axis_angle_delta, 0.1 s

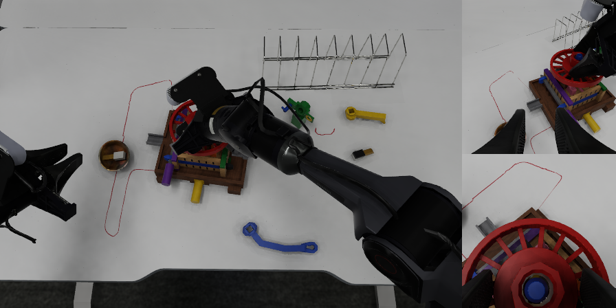R 385 57 138, 47 36 -80, 63 -78 2, 69. L 260 245 250, 74 -49 -46, -55 -83 1, 23. Camera -7 -10 853, 42 1 -91, 2 -100 -1

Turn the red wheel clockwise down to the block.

right position: -0.2 -0.1 0.8; rotation: 0.04 -0.03 1.00 12.6; gripper: 7.0
left position: 0.0 0.0 0.0; rotation: -0.16 -0.76 -0.63 0.1; gripper: 2.3
